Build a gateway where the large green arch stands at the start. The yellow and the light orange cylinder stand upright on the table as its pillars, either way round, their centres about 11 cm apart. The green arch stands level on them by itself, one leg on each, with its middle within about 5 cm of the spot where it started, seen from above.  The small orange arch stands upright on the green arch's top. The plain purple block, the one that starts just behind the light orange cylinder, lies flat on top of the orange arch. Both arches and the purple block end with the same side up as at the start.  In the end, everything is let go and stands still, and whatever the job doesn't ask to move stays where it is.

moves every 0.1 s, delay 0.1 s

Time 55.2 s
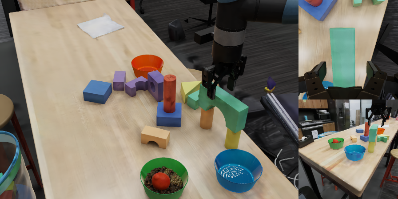C537 R549645449501600500583499556064

R499474500
R499473500
R499472500
R499472500
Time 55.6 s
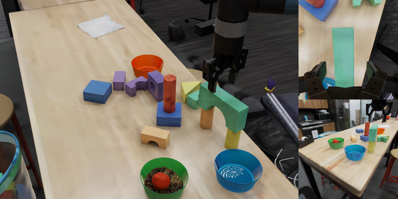C537 R549640449501600500583499556064

R499472500
R499474500
R499480500
R499486500
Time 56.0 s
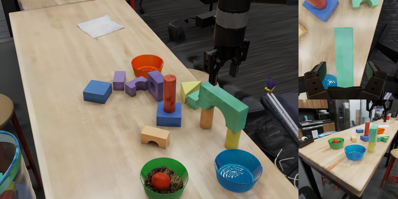C537 R549634449501600500583499556064

R499491500
R499494500
R499496500
R499497500
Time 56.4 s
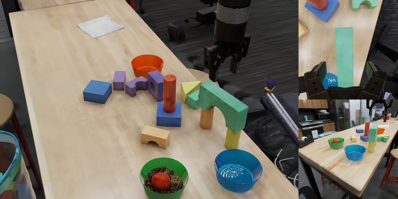C537 R549631449500600500583500556064

hold
hold
hold
hold
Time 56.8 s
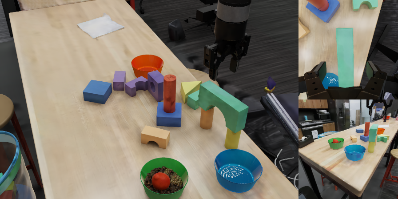C537 R549631449500600500583500556064

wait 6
R494503500500497499500
R477509498500491499500
R452517494500481499500
R425528489500471500500
R403541483500463500500
R391554477500457500500
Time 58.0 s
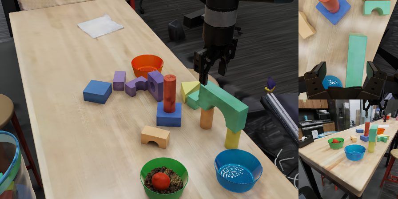C537 R540634448501600500575500566064

R413546480500466500500
R416552477500466500500
R427551477500470501500
R440545479500475501500
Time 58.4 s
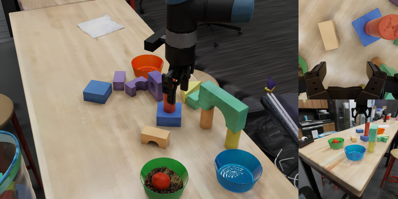C537 R515648443501600500548500588064

R457533484500482501500
R474520489500489500500
R485511494500494500500
R492505496
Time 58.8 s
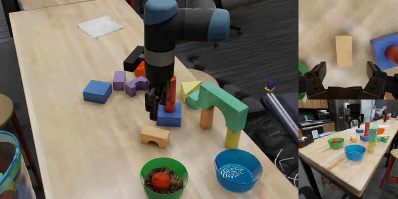C537 R506655440500600500536500593064

R496502498
R497500498
R498499498
hold
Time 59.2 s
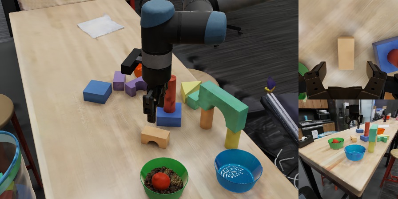C537 R504656439500600500534500594064

hold
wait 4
R501506501
R501512501
R501518501
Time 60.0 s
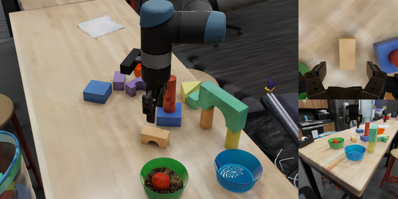C537 R504656439500600500534500594064

R501523501
R501526501
R501521501
R501522501
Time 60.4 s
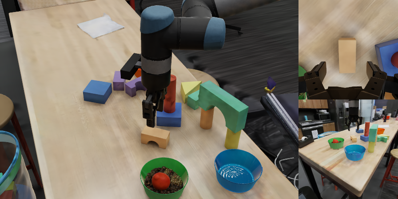C537 R504660439500600500534500594064

R501522501
R501524501
R501526501
R501527501
